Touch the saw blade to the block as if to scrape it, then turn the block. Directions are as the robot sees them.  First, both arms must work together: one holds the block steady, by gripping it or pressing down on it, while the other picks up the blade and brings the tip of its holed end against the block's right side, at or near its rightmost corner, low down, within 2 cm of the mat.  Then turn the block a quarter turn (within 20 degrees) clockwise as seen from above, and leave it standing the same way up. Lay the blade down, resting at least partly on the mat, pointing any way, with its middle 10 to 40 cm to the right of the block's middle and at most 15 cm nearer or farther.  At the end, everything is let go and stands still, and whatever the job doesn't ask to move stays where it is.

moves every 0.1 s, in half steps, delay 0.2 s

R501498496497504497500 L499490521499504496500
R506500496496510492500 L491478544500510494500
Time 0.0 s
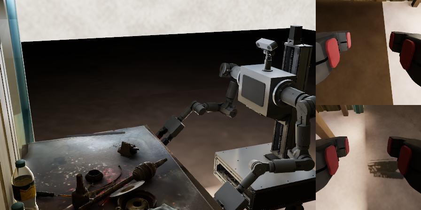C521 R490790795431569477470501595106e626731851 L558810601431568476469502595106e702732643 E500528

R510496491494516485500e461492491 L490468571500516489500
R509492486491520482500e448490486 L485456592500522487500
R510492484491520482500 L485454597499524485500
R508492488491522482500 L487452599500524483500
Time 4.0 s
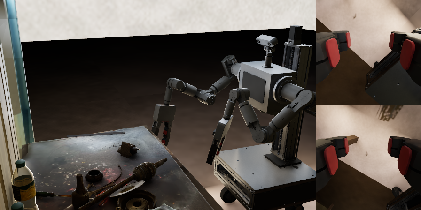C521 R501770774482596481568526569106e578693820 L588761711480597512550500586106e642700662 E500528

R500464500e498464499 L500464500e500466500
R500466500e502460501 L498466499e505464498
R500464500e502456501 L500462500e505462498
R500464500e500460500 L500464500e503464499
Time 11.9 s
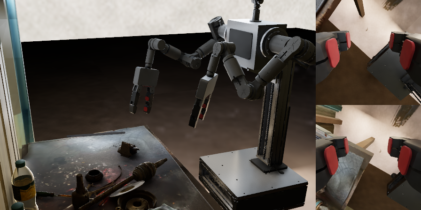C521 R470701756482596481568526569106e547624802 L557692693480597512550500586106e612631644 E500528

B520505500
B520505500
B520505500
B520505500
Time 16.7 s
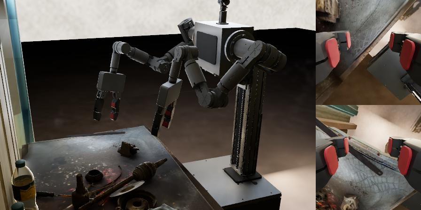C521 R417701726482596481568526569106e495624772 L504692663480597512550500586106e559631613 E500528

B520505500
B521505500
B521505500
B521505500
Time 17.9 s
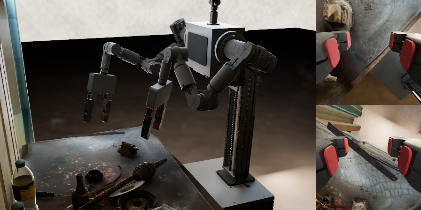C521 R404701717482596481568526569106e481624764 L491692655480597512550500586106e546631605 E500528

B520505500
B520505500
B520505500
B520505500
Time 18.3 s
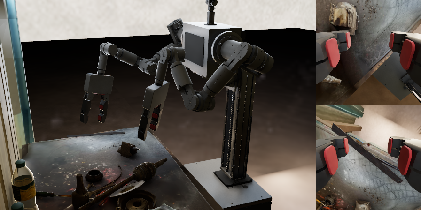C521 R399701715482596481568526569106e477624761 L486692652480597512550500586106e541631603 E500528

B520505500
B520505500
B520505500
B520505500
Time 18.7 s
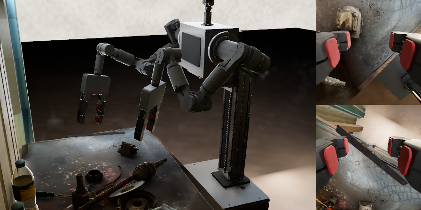C521 R395701713482596481568526569106e473624759 L483692650480597512550500586106e537631600 E500528

B520505500
B520505500
B520505500
B520505500
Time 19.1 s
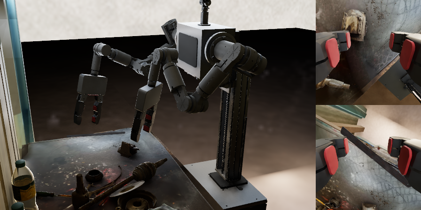C521 R391701710482596481568526569106e469624756 L478692647480597512550500586106e533631598 E500528

B520505500
B520505500
B520505500
B520505500
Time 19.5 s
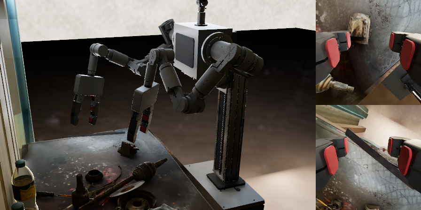C521 R387701708482596481568526569106e464624754 L474692645480597512550500586106e529631595 E500528

B520505500
B516505500
B511504500
B506503500
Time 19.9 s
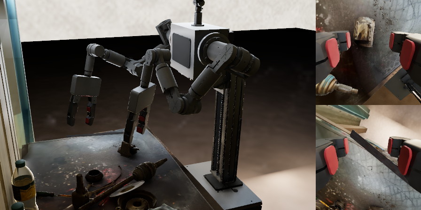C521 R382701705482596481568526569106e460624751 L470692642480597512550500586106e525631593 E500528

hold
hold
hold
R487506500 L496500499
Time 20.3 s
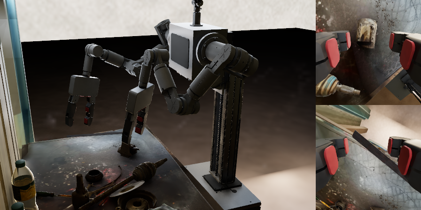C521 R381701704482596481568526569106e458624750 L468692641480597512550500586106e523631592 E500528

R475512498499498502500 L492500499
R460516493497496503500 L487498500500504500500
R449524493497496503500 L483498500e483482471
R457538496497496503500 L480498502501504503500e480478466
R472548497e491494514 L481498500499506502500
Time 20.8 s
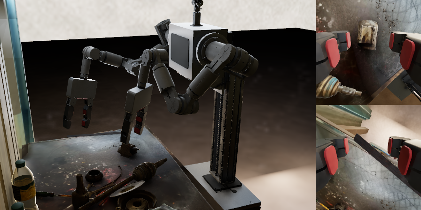C521 R374706703481596480566527570106e457622751 L465692641480597512552500585106e521629590 E500528

R484540497 L485498499
R495532496 L489498501
R501518498 L494500500
R500504500 Le496494488
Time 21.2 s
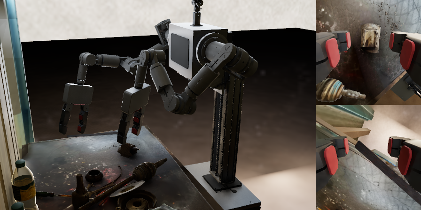C521 R370714703480596479565529570106e455620752 L463692640480597512554501584106e519627586 E500528

Le496494488
hold
hold
hold
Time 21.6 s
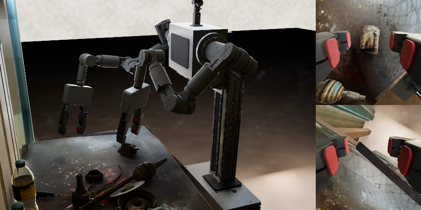C521 R369714702480596479565529570106e455620752 L462692641480597512554501584106e518626586 E500528

R500502500
R500504500
R500506500
R500506500
R502506501
R501506498
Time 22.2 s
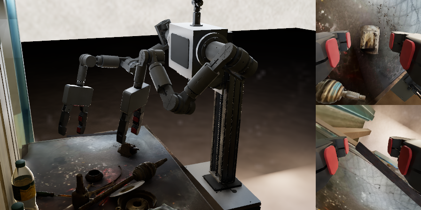C521 R369715702480596479565529570106e455620752 L462692641480597512554501584106e518626585 E500528

R500508500
R500506500
R500506500
R500508500e498502512
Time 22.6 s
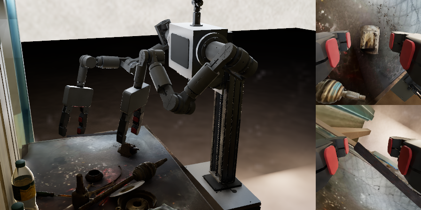C521 R369717702480596479565529570106e455621753 L462692641480597512554501584106e518626585 E500528

R500506500e497500514
R503506499
R500506500
R500506500
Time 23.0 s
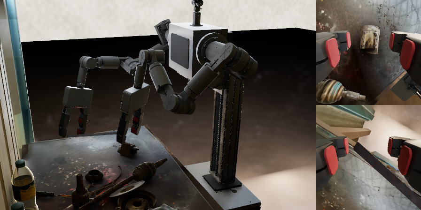C521 R369718702480596479564529571106e455621754 L462692641480597512554501584106e518626585 E500528

R500506500
R500504500
R501504498
R500506500
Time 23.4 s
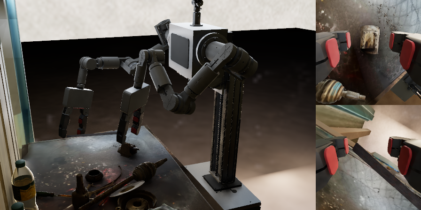C521 R369719702480596479565529570106e455621754 L462692641480597512554501584106e518626585 E500528

R500504500
R500500500
hold
R502500501
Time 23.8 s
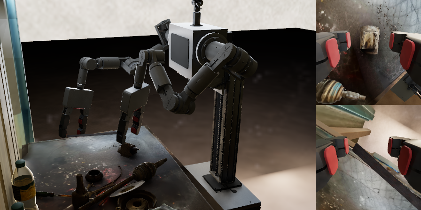C521 R369719702480595478565530570106e455621754 L462692641480597512554501584106e518626586 E500528

R502498501
hold
hold
hold
R499498502
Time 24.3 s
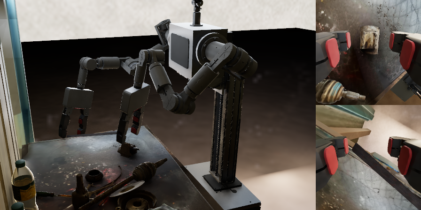C521 R369720703480596478565530570106e455621754 L462692641480597512554501584106e518626586 E500528

R500498506500502500500
R502498507500504500500
R500498506500506500500
R499498508
R499498508500504500500
R499498508
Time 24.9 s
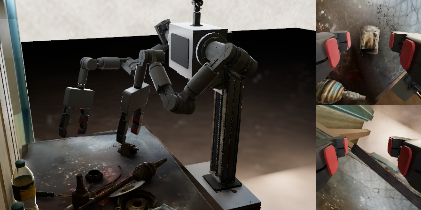C521 R370719704479596479567529568106e456622755 L462692641480597512554501584106e518626586 E500528

R500498506500504500500
R500498506
R500498506500504500500
R498500506
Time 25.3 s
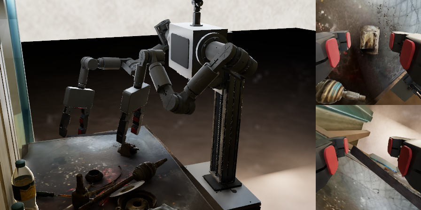C521 R370719705479596480568529567106e456623756 L462692641480597512554501584106e518626586 E500528

R500502506500504500500
R500502506e502506513
Re500502513
R500504500
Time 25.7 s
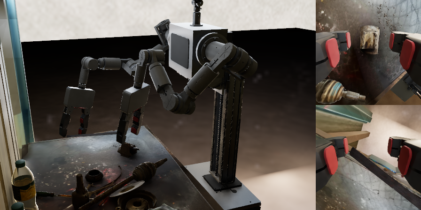C521 R370720707478596480570529565106e457624756 L462692641480597512554501584106e518626586 E500528

R498504499
R498504499
hold
R500502500
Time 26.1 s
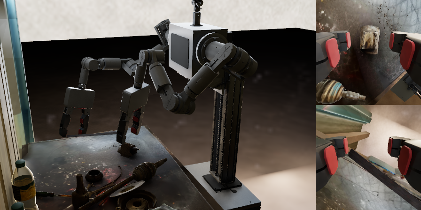C521 R369721707478596480570529565106e456624757 L462692641480597512554501584106e518626586 E500528

R500506500
R500506500
R500500500
R500500500
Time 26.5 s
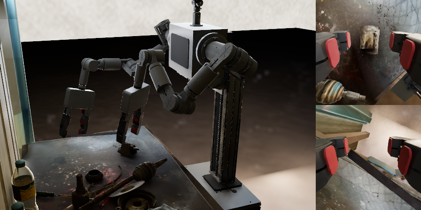C521 R369721707478596480570530565106e457624757 L462692641480597512554501584106e518626586 E500528

R500498500
R502496501
R501496503
hold
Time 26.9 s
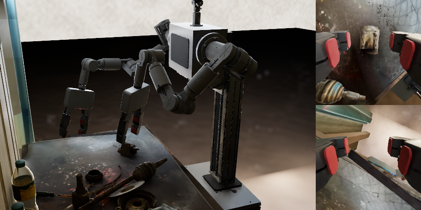C521 R369721707478595480570530565106e457624757 L462692641480597512554501584106e518626586 E500528

hold
hold
R505498504
R510498508500502500500
R515498512
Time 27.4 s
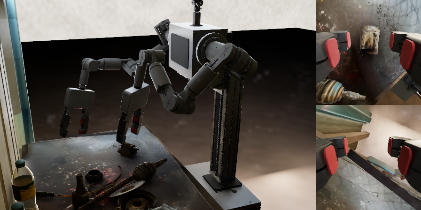C521 R370721707478596480570529565106e457625758 L462692641480597512554501584106e518626586 E500528

R517498512500504500500
R518500517500506500500
R521500518501506498500
R526498524503506497500
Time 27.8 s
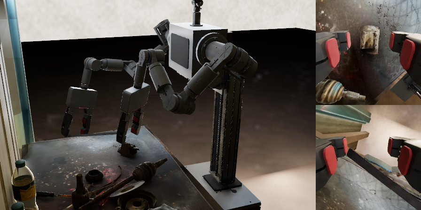C521 R373721709477595480572530563106e459628760 L462692641480597512554501584106e518626586 E500528

R527496526504508495500
R529496531504508495500
R530498536504508495500
R529498538504510495500
